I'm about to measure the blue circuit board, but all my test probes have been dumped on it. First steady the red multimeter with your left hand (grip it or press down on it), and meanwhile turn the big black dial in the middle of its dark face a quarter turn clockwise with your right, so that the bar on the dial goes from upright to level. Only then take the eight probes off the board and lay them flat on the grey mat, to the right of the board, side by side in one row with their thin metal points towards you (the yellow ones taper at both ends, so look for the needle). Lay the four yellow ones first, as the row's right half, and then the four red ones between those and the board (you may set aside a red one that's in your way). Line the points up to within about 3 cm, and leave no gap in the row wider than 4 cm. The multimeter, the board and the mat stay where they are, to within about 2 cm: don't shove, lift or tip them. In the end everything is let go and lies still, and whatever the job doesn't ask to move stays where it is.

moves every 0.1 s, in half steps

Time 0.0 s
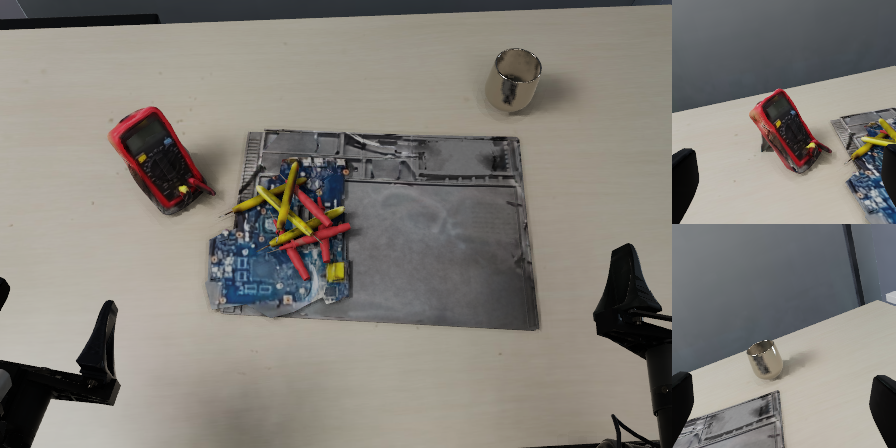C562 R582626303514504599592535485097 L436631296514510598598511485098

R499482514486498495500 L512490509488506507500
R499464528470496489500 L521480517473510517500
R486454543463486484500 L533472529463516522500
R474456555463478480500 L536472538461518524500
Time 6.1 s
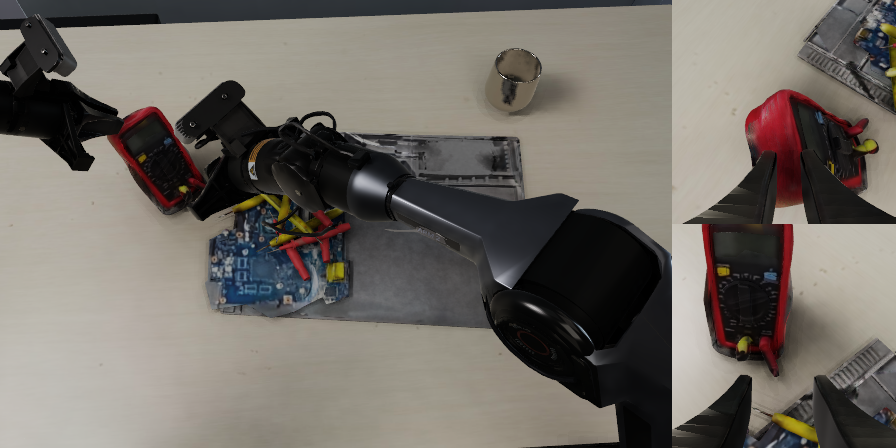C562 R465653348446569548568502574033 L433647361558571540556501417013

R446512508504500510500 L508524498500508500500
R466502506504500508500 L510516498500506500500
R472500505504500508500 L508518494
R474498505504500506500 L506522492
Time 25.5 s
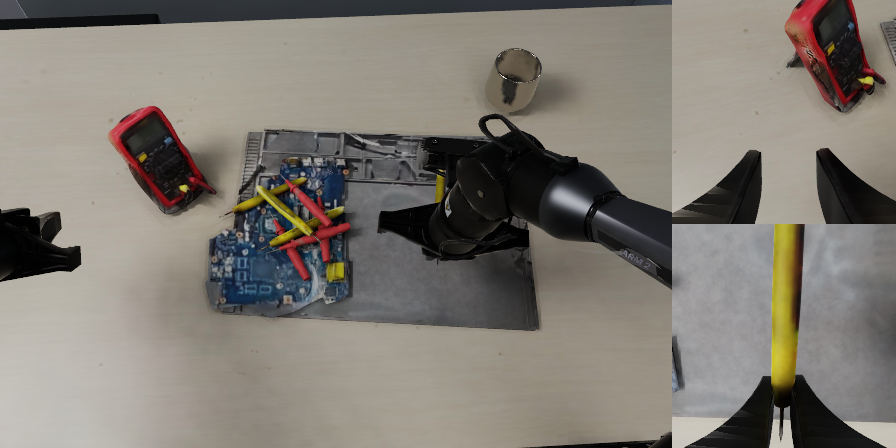C562 R535661322494599514599508487008 L421640322511567573599500485029

R587502482502494492500
R587502482500496492500
R587506482500494492500
R587510482500494492500
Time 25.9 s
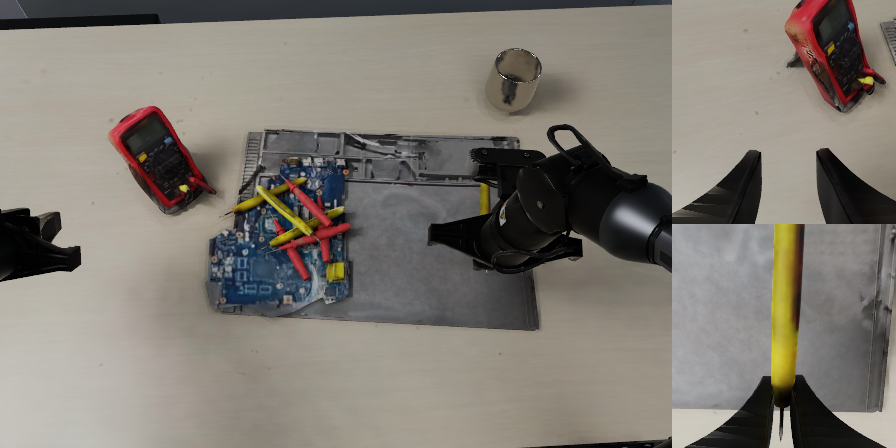C562 R549661318496599514599505489008 L421640322511567573599500485029

R585512482502494492500
R565534487502494492500
R544552492500494494500
R528558497500494494500
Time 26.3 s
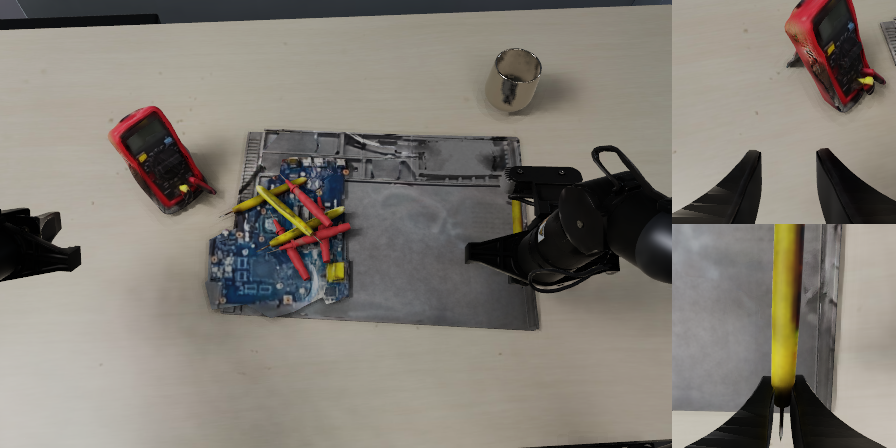C562 R559665316499599516599503490008 L421640322511567573599500485029

R520554499500496494500
R514538499
R508534500
R506532500
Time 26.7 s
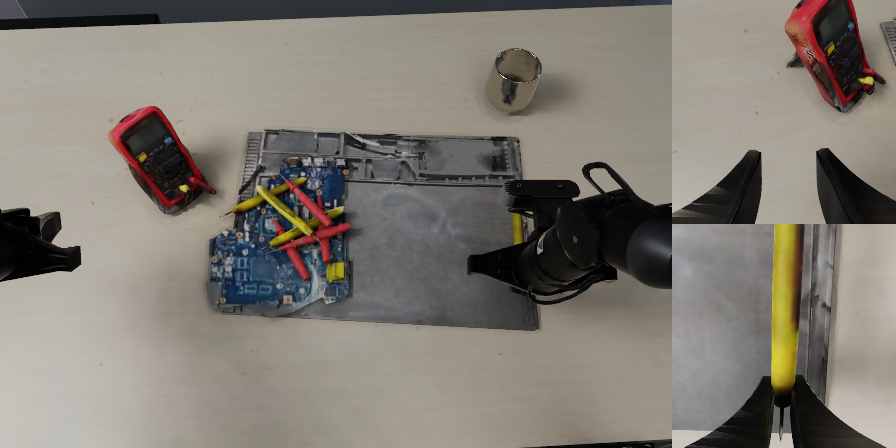C562 R561672316500599517600502492008 L421640322511567573599500485029

R504532498
R504530498
R504524498
R502524498
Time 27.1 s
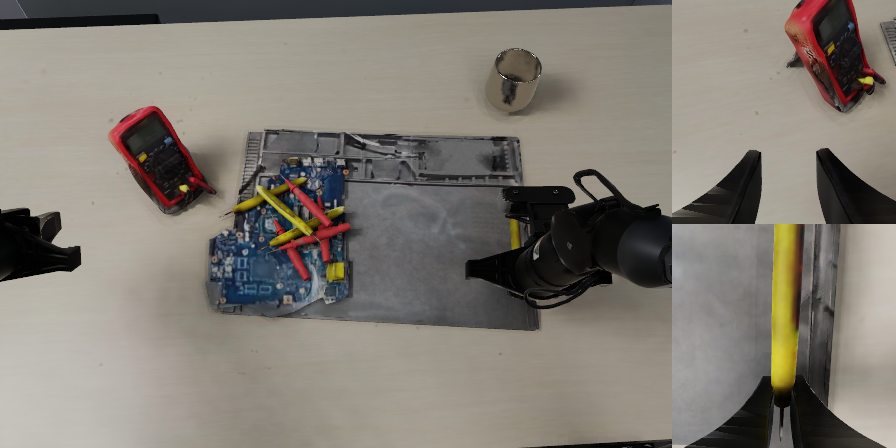C562 R561675316500599517600501492008 L421640322511567573599500485029

R502524496
R502526496
R502520496
R502514496
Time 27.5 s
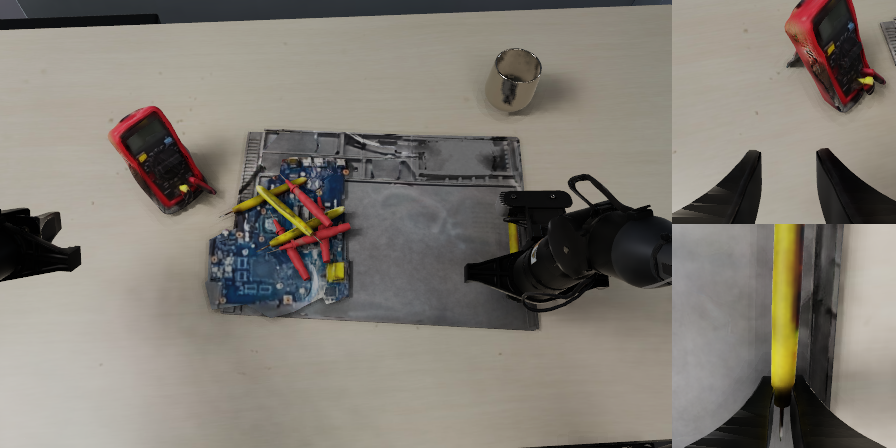C562 R561677316500599517600501492008 L421640322511567573599500485029

R502510496496500498513
R502510496496500498513
R502510496496500498508
R500506498
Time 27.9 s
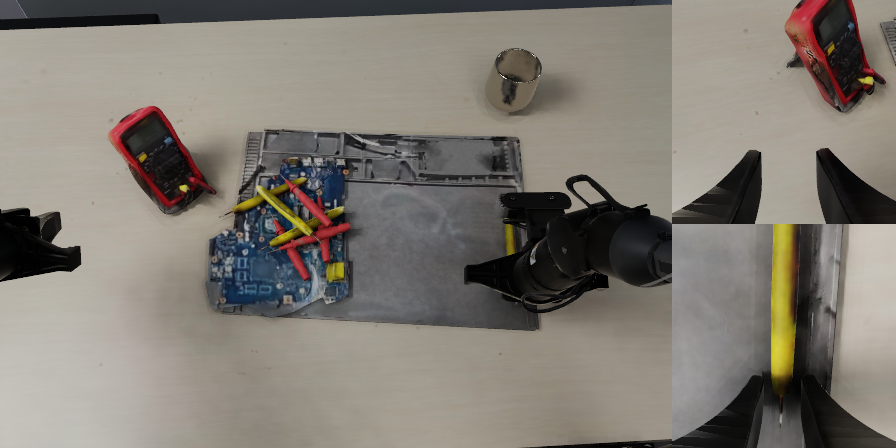C562 R562678316501599516600501492020 L421640322511567573599500485029

hold
hold
hold
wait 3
R498456502500494500500
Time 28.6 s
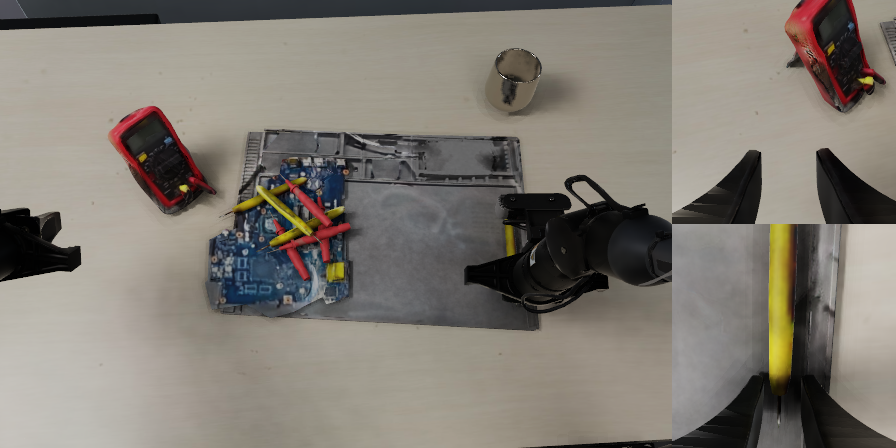C562 R562678316501599516600500492020 L421640322511567573599500485029

R496412502500488502500
R465400510500478502508
R433410517500470502508
R415448522498470502500
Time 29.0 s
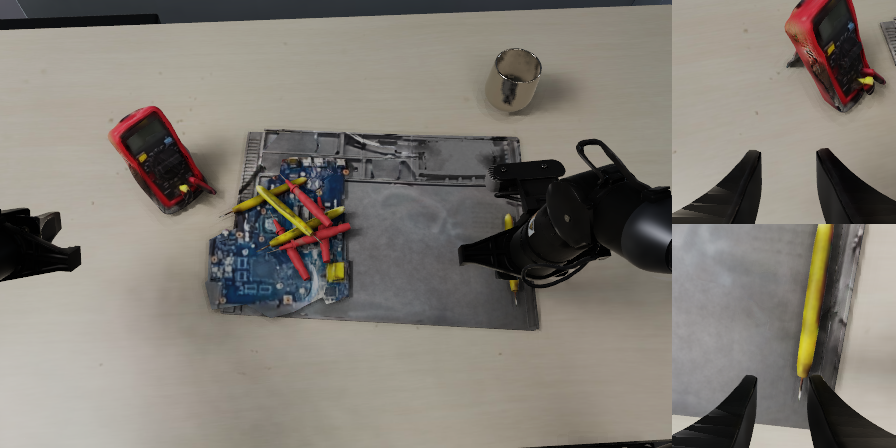C562 R556664319499599516600500504027 L421640322511567573599500485029

R411472526500472502500
R415494524498474502500
R417500522498476502500
R415500524498476502500
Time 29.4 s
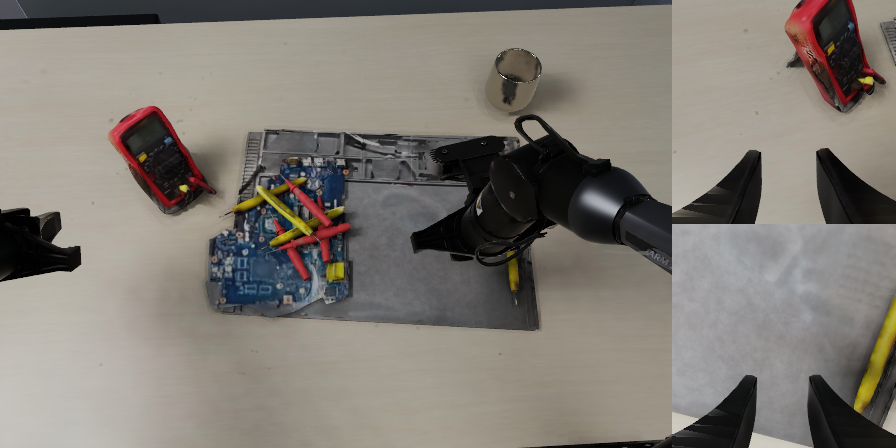C562 R541663325496599517598501519028 L421640322511567573599500485029

R415500524500476502500
R415500524500476502500
R417500524500476502500
R417498524500476502500
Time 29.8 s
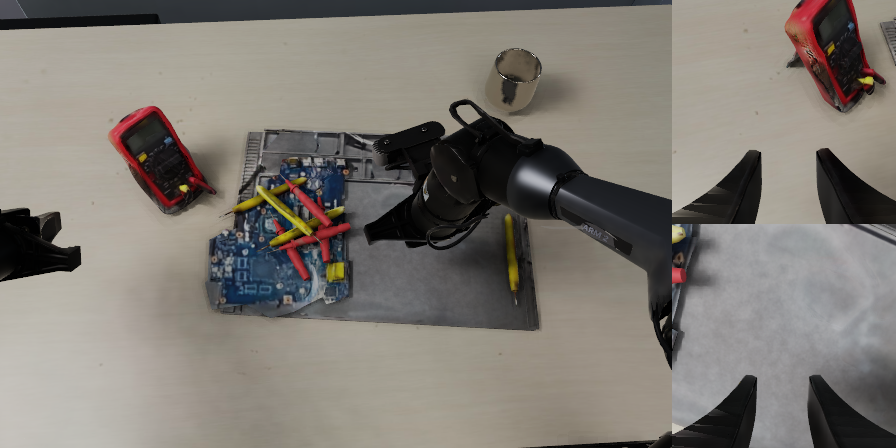C562 R528663330493598517595501531028 L421640322511567573599500485029

R417498522500476502500
R415498522500474502500
R417498522500474500500
R417498524500474500500
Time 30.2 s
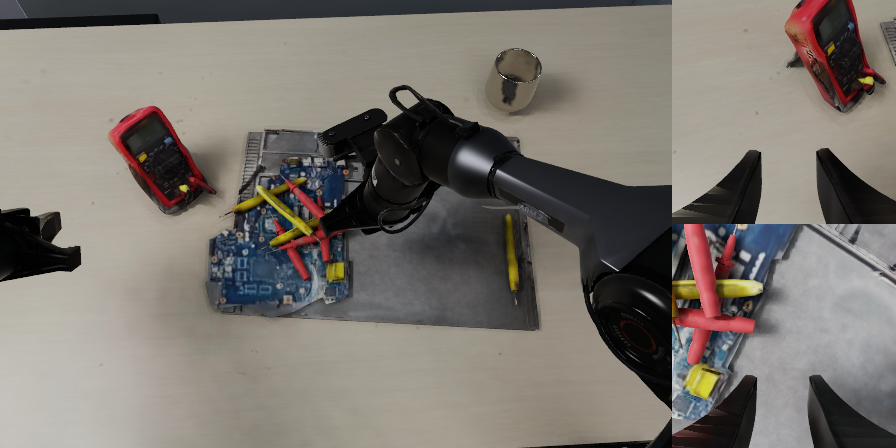C562 R515663335491598517591501543028 L421640322511567573599500485029

R417498524500476500500
R417498522500476502500
R417498522502476502500
R423498521502476502500
